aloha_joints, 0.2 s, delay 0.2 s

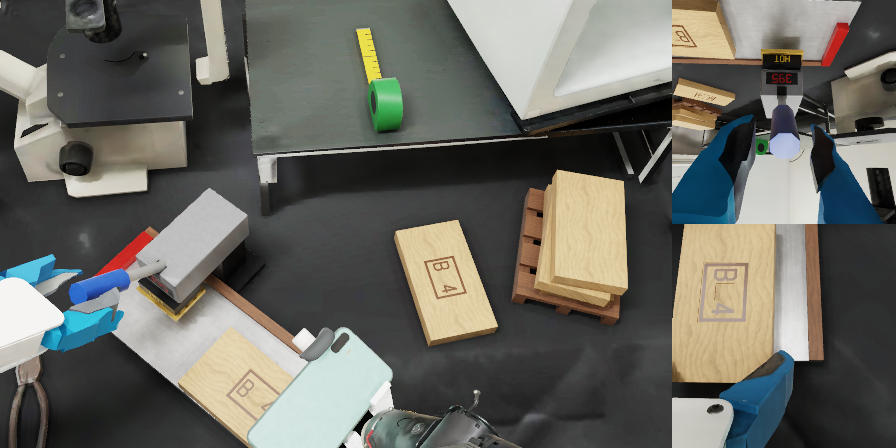R joints 45 75 -34 4 19 133, 239 -37 40, 42 38 -82, 68 -73 1, 98. L joints 17 75 -67 -42 65 27, 375 166 204, 54 -52 -67, 70 72 0, 40. Camera 3 5 918, 50 -12 -85, -15 -99 6
[0.305, 1.306, -1.174, -0.727, 1.135, 0.465, 0.31, 0.793, 1.317, -0.601, 0.073, 0.330, 2.314, 0.77]

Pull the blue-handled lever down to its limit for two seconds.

[0.305, 1.307, -1.177, -0.727, 1.133, 0.465, 0.33, 0.799, 1.314, -0.601, 0.091, 0.349, 2.292, 0.59]
